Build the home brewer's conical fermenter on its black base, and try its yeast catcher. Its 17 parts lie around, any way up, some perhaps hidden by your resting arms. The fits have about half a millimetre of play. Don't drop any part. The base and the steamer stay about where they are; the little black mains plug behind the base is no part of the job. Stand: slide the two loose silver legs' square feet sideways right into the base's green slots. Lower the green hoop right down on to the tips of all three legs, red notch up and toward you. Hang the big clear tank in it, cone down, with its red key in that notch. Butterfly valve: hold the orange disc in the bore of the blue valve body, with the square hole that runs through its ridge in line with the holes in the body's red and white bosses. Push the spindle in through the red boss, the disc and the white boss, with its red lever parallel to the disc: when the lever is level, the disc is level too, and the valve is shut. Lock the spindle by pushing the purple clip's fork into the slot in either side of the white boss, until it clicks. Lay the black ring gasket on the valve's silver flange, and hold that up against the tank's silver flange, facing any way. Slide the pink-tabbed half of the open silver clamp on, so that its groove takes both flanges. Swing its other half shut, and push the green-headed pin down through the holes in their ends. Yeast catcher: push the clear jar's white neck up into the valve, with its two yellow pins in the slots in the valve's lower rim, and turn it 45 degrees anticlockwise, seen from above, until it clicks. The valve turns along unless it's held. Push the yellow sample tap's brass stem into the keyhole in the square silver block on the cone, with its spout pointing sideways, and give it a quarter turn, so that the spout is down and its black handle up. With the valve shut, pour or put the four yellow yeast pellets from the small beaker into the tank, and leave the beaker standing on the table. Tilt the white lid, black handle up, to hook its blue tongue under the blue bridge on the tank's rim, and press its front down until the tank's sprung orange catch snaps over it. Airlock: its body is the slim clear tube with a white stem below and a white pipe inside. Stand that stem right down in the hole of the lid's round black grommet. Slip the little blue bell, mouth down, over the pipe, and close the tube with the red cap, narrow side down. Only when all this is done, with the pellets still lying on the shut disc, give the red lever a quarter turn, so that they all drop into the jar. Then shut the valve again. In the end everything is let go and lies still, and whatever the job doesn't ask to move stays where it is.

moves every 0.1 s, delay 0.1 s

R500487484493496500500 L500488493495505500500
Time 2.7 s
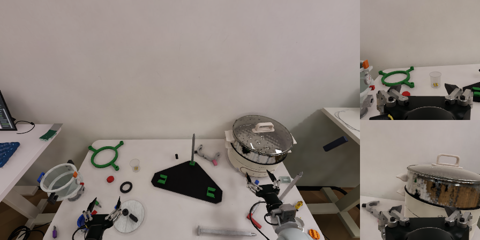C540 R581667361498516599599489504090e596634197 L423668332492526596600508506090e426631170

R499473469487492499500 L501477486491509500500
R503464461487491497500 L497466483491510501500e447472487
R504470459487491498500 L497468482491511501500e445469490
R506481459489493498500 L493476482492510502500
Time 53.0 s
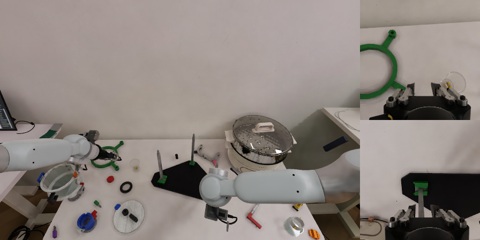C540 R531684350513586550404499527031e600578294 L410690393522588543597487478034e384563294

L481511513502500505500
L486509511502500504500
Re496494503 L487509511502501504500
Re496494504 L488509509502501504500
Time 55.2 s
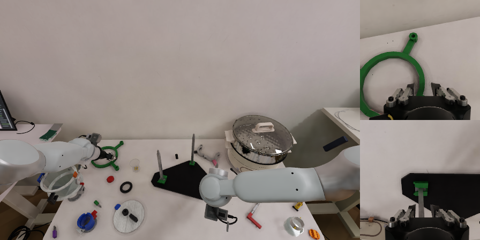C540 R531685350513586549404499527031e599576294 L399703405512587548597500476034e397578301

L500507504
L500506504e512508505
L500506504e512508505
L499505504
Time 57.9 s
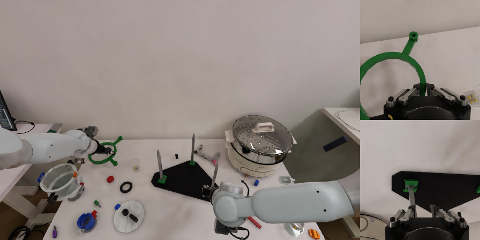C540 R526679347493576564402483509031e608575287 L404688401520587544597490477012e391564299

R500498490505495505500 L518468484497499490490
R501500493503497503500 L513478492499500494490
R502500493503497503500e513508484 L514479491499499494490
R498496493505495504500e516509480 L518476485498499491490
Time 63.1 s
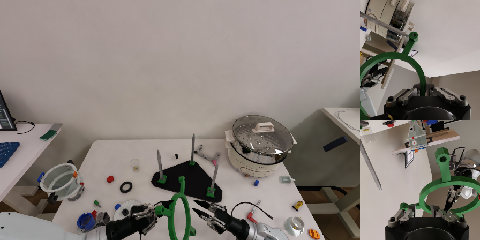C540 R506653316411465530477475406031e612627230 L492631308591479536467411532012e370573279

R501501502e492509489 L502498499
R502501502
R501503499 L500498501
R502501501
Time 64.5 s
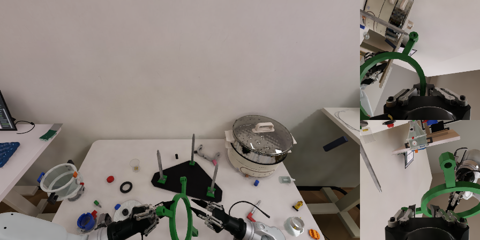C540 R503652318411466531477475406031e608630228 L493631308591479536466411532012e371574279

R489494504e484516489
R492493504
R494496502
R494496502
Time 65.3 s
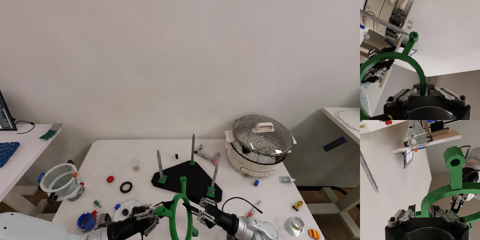C540 R497649320411465531477476406031e601636224 L493631308591479536466411532012e371574279

R499498500
hold
hold
R500499500500500501468
R500499500500500501468
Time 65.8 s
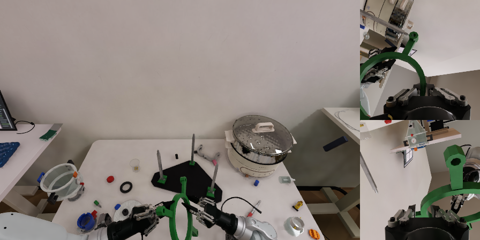C540 R497649320411465531477475406021e601637224 L493631308591479536466411532012e371574279

R500500501500500500478
R500501501500500500485
R500501501500500500485
R501501501500500500485
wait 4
R500500500500500500519
R500500500500500500519
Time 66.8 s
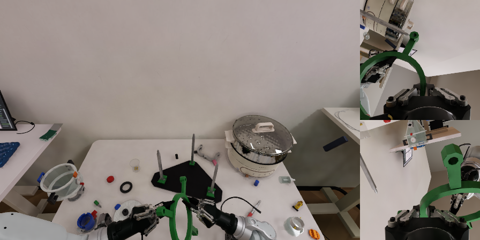C540 R497649320412464530478475406016e601637224 L493631308591479536466411532012e371574279

R500500500500500500517
R499498499500500500506
R499498499
R499498499
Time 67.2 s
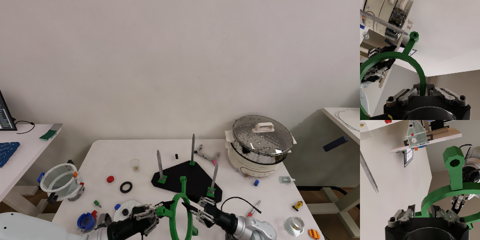C540 R497649320412465531477475406033e601637224 L493631308591478536466411532012e371574279

hold
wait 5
R508503497
R514506495
R516508496
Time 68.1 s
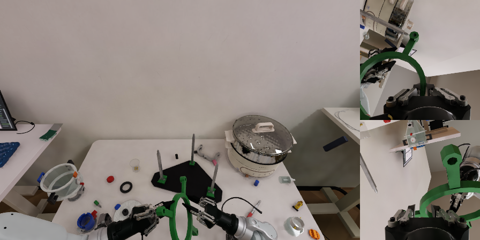C540 R499649319412464530478475406033e601637223 L493631308591478536466411532012e371574279

R509505498e495503491
R507504498e493505490
R507503499
R508504498
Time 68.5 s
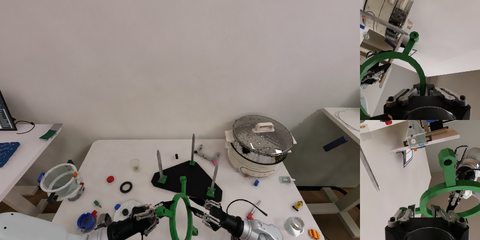C540 R503651318411465530477475406033e601637221 L493631308591478536466411532012e371574279

R507503498
R508504498e495504493
R508504498e493505492
R506503500
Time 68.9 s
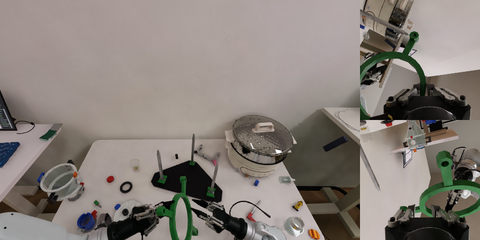C540 R506652317411465530477475406033e600637219 L493631308591478536466411532012e371574279

R502502500
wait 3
R500500499
R501499499 L500500499499501499490
hold
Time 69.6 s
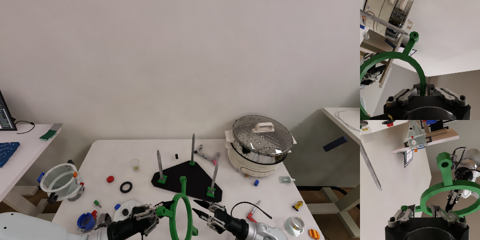C540 R506653317412465531477475406033e599638218 L492631308591478536466412532012e371574279

hold
hold
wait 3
R493497503
R487494505
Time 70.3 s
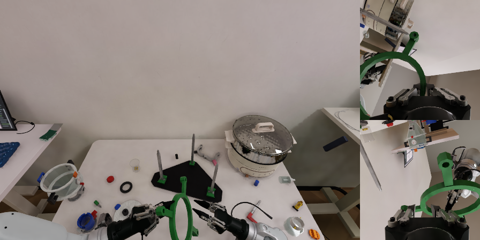C540 R506653317412465531477475406033e599638218 L493631308591478536466412533012e371574279

R486493505
R487493504
R488495504e490507500
R489495503e489507499
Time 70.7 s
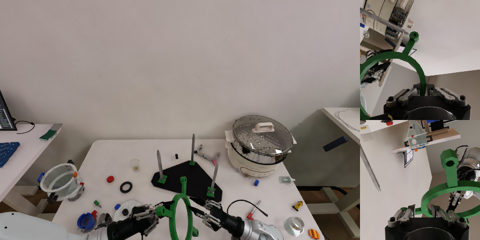C540 R501651318411466530477475406033e598639219 L493631307591478536466412533012e371574279

R494495503
R494497502
R493498503
R492497503
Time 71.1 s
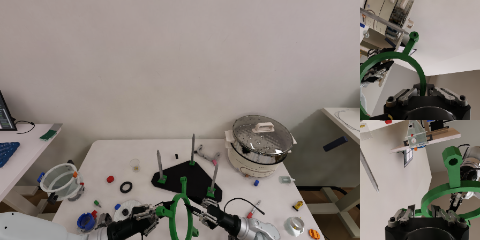C540 R499650319412465531477475406033e596640219 L493631307591478536466412533012e371574279

R492496503
R495497502
R497498501e495503499
R498499501e495503498
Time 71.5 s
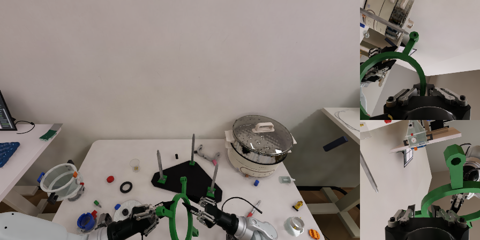C540 R497649320411465531477475406033e595641219 L493631307591478536466412533012e371574279

hold
hold
R499500499500500499466
R499500499500500499466
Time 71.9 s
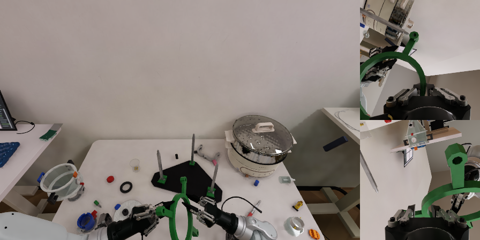C540 R497649320411465531477475406023e594641219 L493631307591478536466412533012e371574279

R500500500500500500476
R501501501500500500486
R501501501500500500486
R501501501500500500486
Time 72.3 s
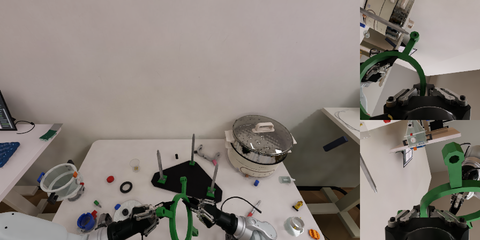C540 R497648320411465530478475406014e594641219 L493631307591478535466412533013e371574279

hold
hold
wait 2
L500499500500499500514
L500499500500499500514
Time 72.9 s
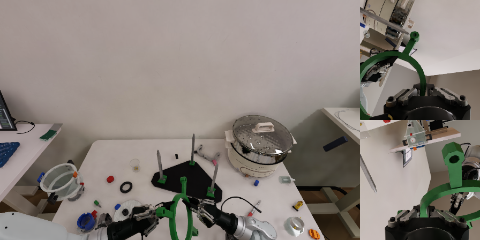C540 R497648320411465530478475406014e594641219 L493631307591478536466412533013e371574279

L500500500500500500512
L500500501
hold
hold
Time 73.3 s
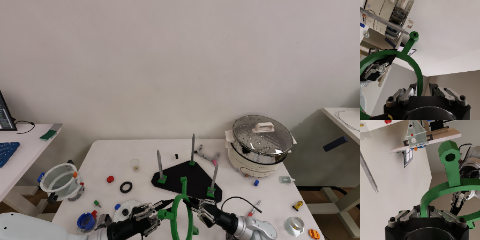C540 R497649320411465531477475406013e594642219 L493630307591478536466412533025e370574278

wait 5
L489503496
L481505492
L478507493
L488504496
L490504496
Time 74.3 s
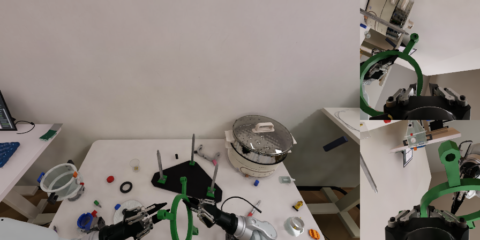C540 R497649320411465530478475406013e594642219 L486632305591478536466412532026e368573275

L490503495
L489504496
L491503496
L492502497
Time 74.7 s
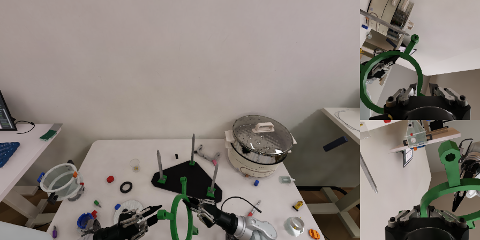C540 R497649320411465530478475406013e594642219 L483633304591478536466412532026e366573273

L492502497
L492502497
L493503497
L496502498
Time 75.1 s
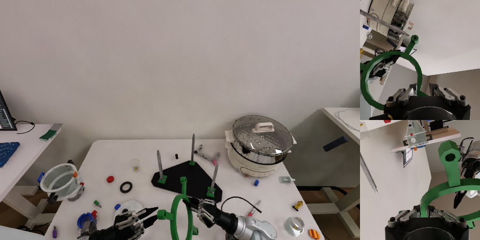C540 R497649320411465530478475406013e594642219 L480633303591478536466412532026e365572272

L498501499
hold
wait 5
R501487508499501496490 L494500507501501504500
R503475515498502492490 L489499515503502507500
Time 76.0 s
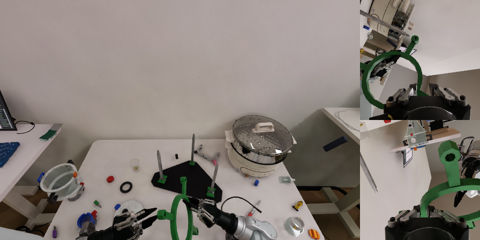C540 R497648321411468532476474407013e596640219 L479634303592480535468411533026e364571270

R504468514500501492490 L488497518505502507500
R505475520499502488490 L486498521505503509500
R506481528497503484490 L483498524506503511500
R505483519500502489490 L488497519505501507500
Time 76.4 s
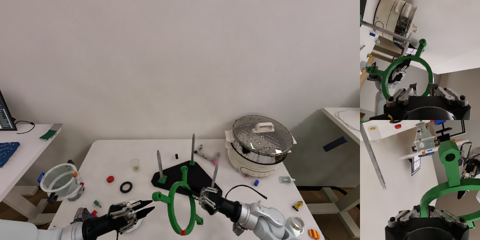C540 R499640330408485537468473409013e603635221 L474633311595489530481406528026e362564266

R505488520500502489490 L488497518504502507500
R504497527497503485490 L485499520504504510500
R507493534498503483490 L480496529507503512500
R507492535497503482490 L481497529507503512500
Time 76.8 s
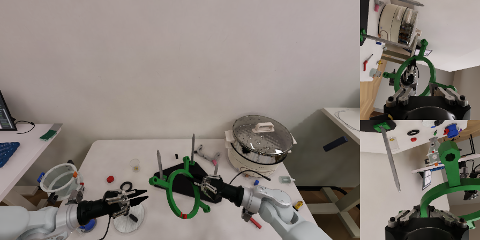C540 R502639340409504540460476411013e608630229 L468633319597500525494403523026e361558263

R507493536497503482490e511484536 L481497528507503512500
R506490536498503482490 L480497528507503512500
R507492537498503481490 L480496528507503512500
R506489537498503482490 L480497529507504512500e509478512
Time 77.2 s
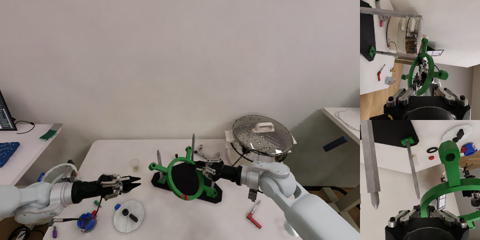C540 R505640354416532543450482415013e611624243 L461632329597513521511401514026e361551262

R506489537498504483490 L481497529507504512500e513475517
R504489536498504484490e499476547 L480498528506504513500
R502489530498502487490e501472542 L487498517504502508500
R504491526499501488490 L495499508502500502500
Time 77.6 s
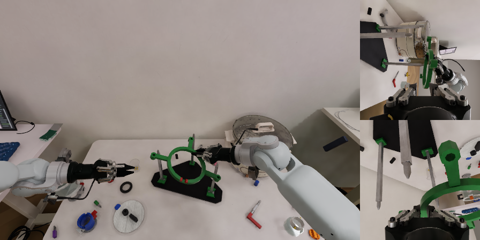C540 R508639366427552544443489419013e611617258 L454630339595526518525403505026e365544266

R505493525499502489490 L500501500e510488512
R502494522499502490490 Le513485515
R503495514500501493490
R506497514500502493490
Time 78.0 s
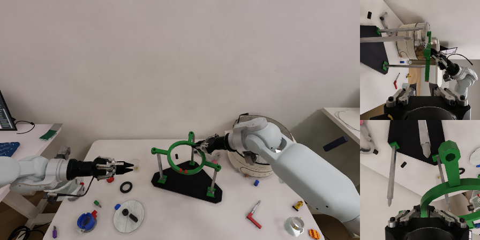C540 R509638374435562545440495420013e612605270 L454630339595525518525403505026e368541269

R504501512499502494490e504468517
R504499512500501494490 Le513487514
R505497512500501495490 Le515485516
R502499510499501495490e499477513
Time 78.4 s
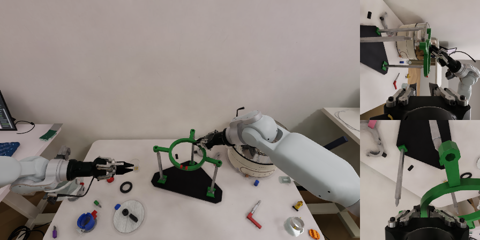C540 R511639377441567545438497422013e613596275 L454631339595525518525403505026e369540271

R501499509500500495490
R501497509500500496490
R501499508500501497490 Le512489512
R500499505 Le511490511
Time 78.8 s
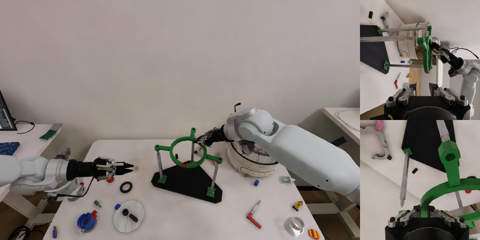C540 R512639380445571545437500422013e612590279 L454630339595525519524403505026e371538273

R499498502e500491504
R499498500e500492503
R501498501
R501498502
